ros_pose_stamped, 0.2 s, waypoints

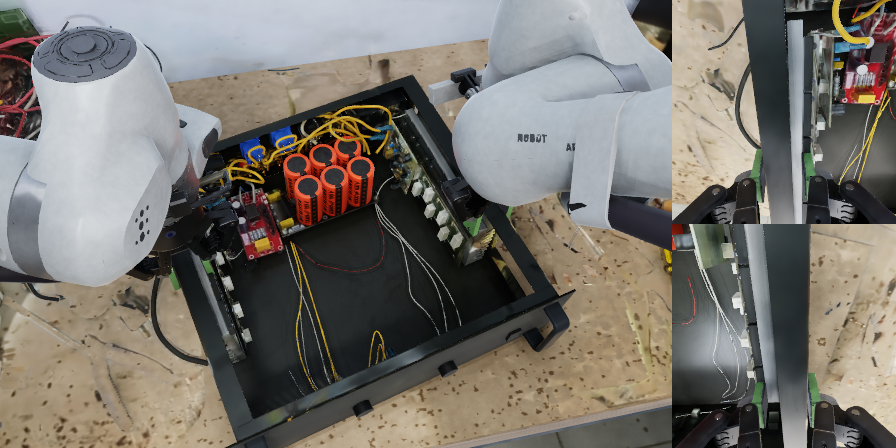R 545 -225 105, -8 0 -100, 22 -97 -2, 37. L 536 139 116, -1 0 -100, 23 -97 0, 34. Camera 204 30 771, 48 -9 -87, -19 -98 0
right_pose: {position: {x: 0.5453, y: -0.2249, z: 0.1049}, orientation: {x: -0.993, y: -0.112, z: 0.041, w: 0.003}}
right_gripper: {position: 0.0369}
left_pose: {position: {x: 0.5361, y: 0.1392, z: 0.1164}, orientation: {x: -0.994, y: -0.113, z: 0.003, w: 0.001}}
left_gripper: {position: 0.0338}

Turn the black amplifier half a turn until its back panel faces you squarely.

right_pose: {position: {x: 0.5672, y: -0.2190, z: 0.1292}, orientation: {x: -0.993, y: -0.113, z: 0.019, w: 0.000}}
right_gripper: {position: 0.0000}
left_pose: {position: {x: 0.5303, y: 0.1337, z: 0.1458}, orientation: {x: -0.993, y: -0.119, z: 0.001, w: 0.001}}
left_gripper: {position: 0.0000}
